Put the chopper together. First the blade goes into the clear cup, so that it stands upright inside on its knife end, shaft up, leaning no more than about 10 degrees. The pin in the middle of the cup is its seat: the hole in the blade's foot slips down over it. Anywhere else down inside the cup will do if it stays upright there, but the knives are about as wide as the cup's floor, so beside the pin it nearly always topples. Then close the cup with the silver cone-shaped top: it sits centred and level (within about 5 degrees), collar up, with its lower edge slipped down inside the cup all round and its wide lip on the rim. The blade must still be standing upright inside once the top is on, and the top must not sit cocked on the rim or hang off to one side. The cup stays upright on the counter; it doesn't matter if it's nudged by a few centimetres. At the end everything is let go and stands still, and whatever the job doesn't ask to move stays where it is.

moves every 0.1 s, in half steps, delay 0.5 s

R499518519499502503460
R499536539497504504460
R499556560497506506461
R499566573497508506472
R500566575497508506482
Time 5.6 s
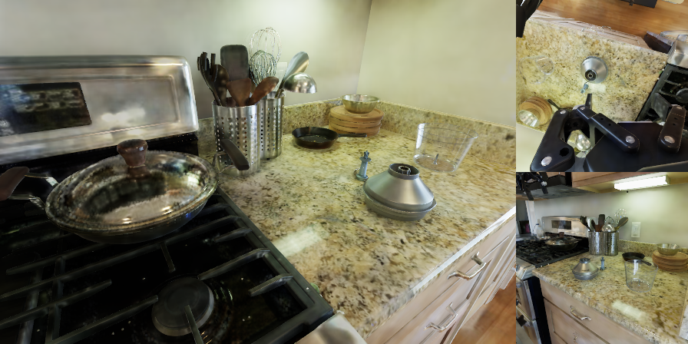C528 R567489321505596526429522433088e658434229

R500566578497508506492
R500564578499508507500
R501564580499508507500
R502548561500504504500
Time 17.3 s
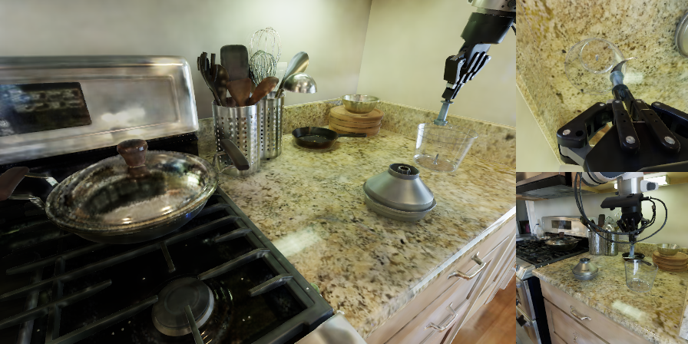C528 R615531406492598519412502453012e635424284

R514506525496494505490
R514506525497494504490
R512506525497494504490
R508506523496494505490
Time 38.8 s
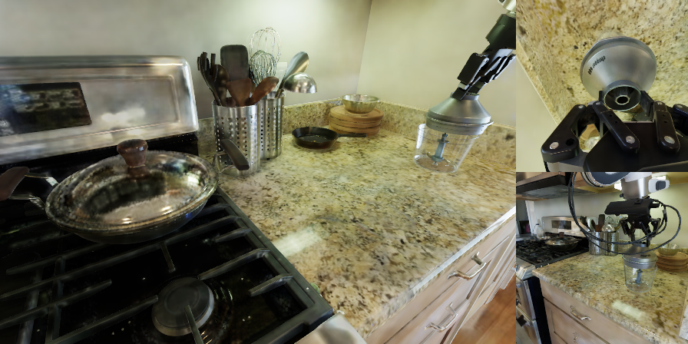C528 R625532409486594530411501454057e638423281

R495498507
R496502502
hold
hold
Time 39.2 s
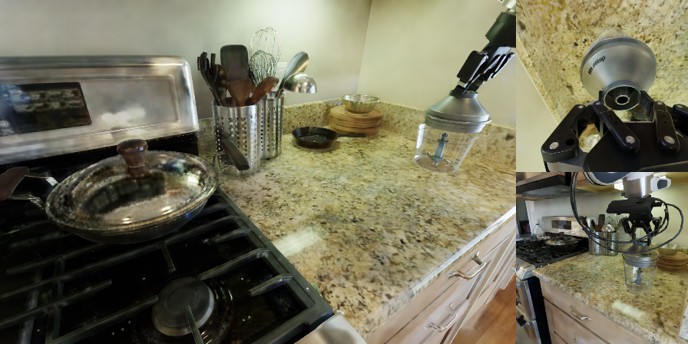C528 R624530410484594530412500453057e638424282

hold
hold
R501504497
R500510496
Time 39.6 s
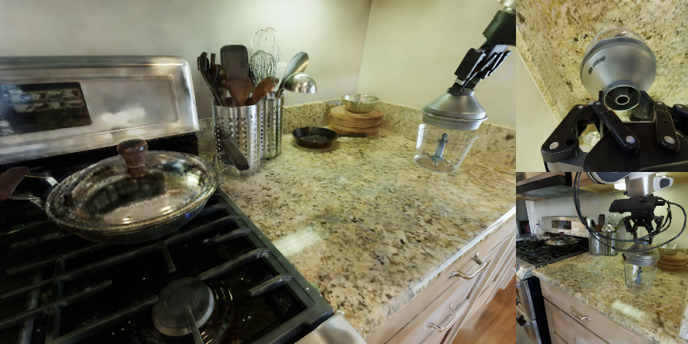C528 R624530412483594530413500451057e637424283

R500516496
R500524496
R501528497
R501530497
R502530499
R503530501
R503530501
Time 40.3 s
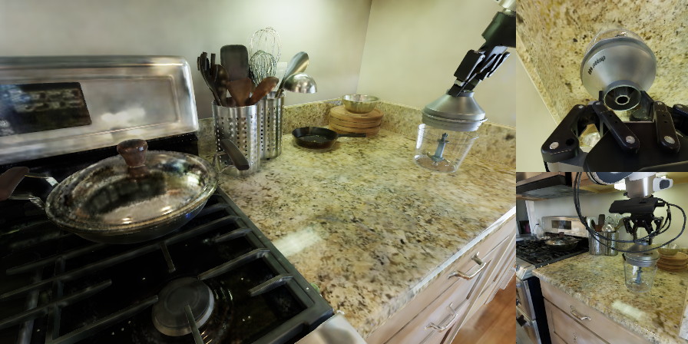C528 R624531412483594529413499451057e637424284

R504528500
R504522498
R504520498
R502518499
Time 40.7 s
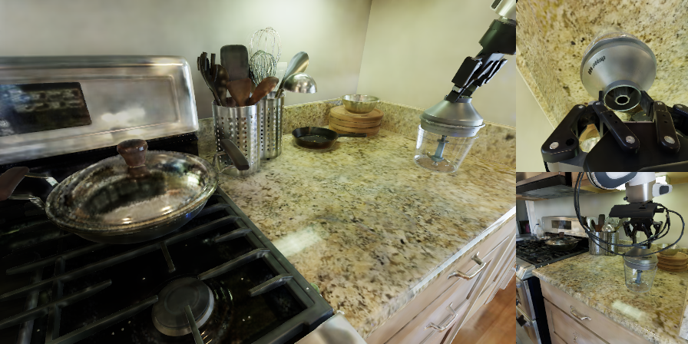C528 R623534411483594528413499451057e637424286

R502518499
R502518499
R502514499
R502510499
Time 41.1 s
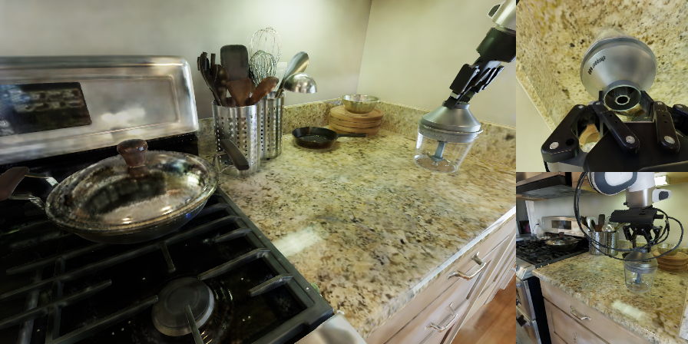C528 R623538411483594528413498451057e636425288

R503510496
R503510496
R503510496
R502508495
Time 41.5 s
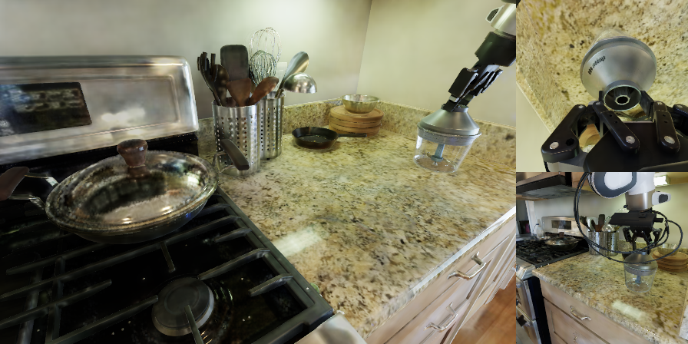C528 R623540412483594528413498451057e636425289

R503508494
R502508492
R502508492
R502508492
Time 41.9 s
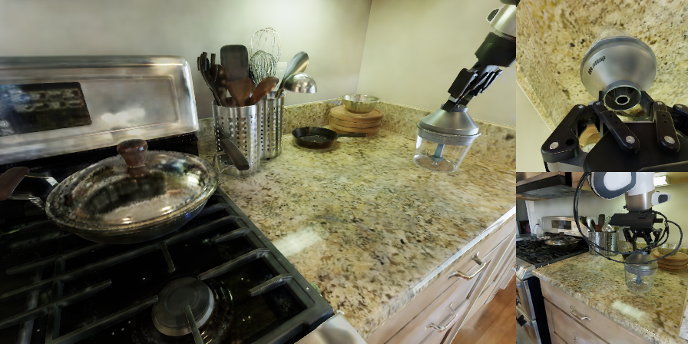C528 R623540412483594529413499451057e636425289

R502504492497498499524
R502502492497498499524
R506478485497498499524
R507452484497500499517
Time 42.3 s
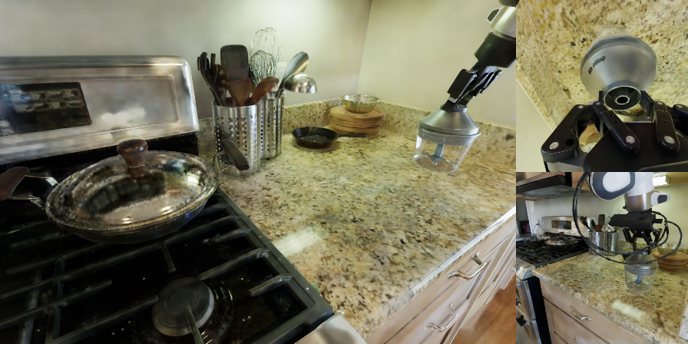C528 R623540412483594531413500452057e636425289

R518410470497500499507
R526378452
R525394454
R520424462
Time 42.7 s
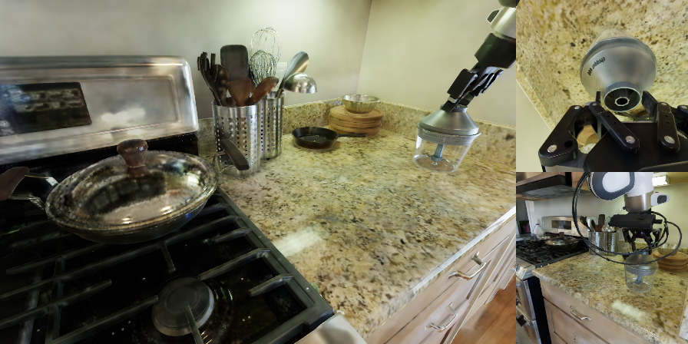C528 R624540412483594530413500451069e636425288

R513460470
R508486477495504498500
R506496485
R503496494
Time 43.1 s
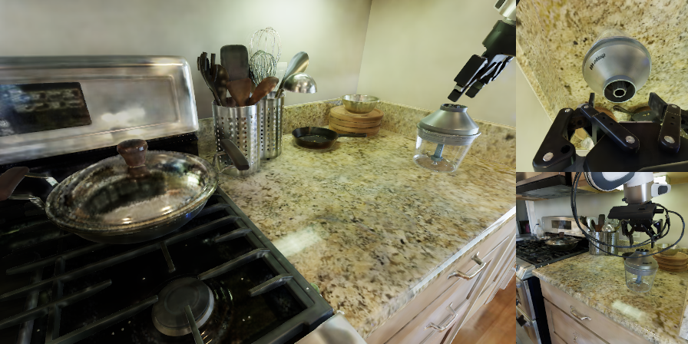C528 R625532410483594531414501450080e637424283

R504496498
R501494502
R499494503
R499496503
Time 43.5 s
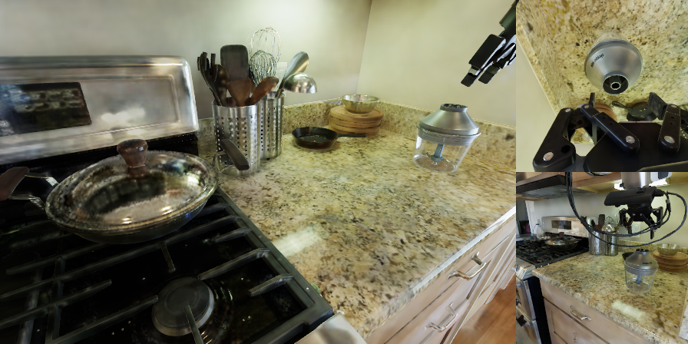C528 R626525406483594530413500450080e639423276

hold
hold
hold
hold
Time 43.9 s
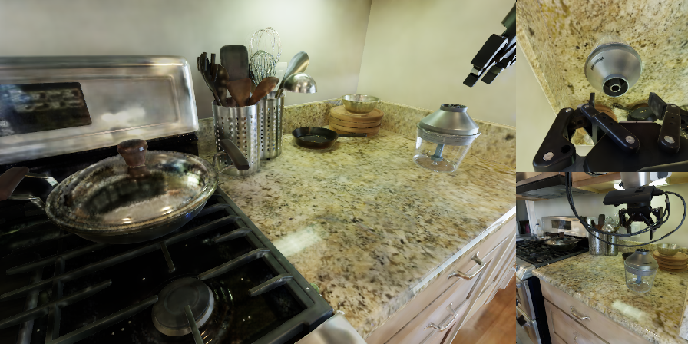C528 R627525405483594529413500451080e640423275

hold
hold
hold
hold
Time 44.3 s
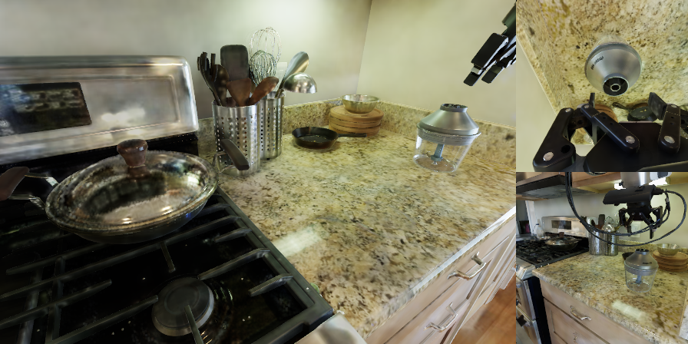C528 R627525406483594529413500451080e640423275

hold
hold
hold
hold
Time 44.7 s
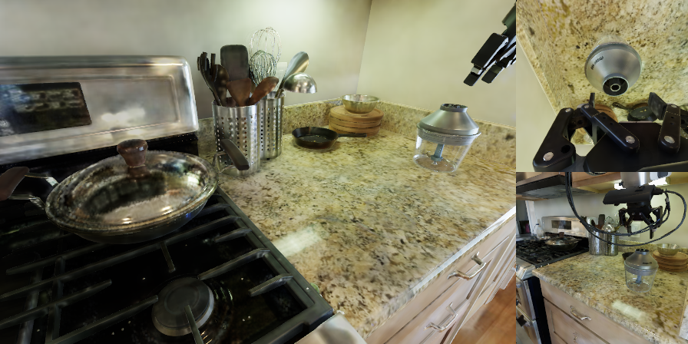C528 R627525406483594529413500451080e640423275

hold
hold
hold
hold
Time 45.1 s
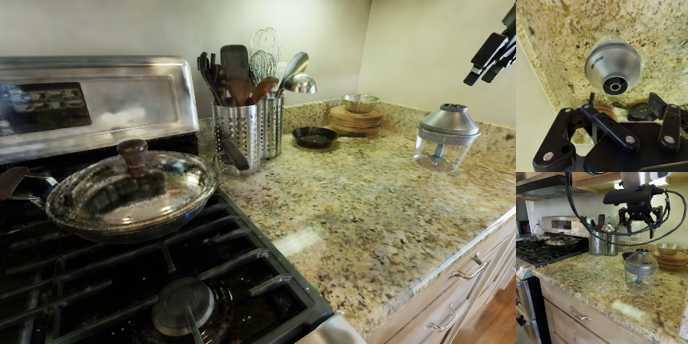C528 R627524406483594530413500451080e640423275

hold
hold
hold
hold
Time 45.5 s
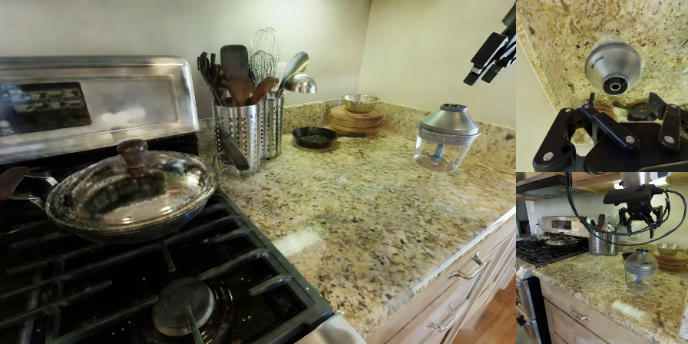C528 R627524406483594530413500451080e640423275

done
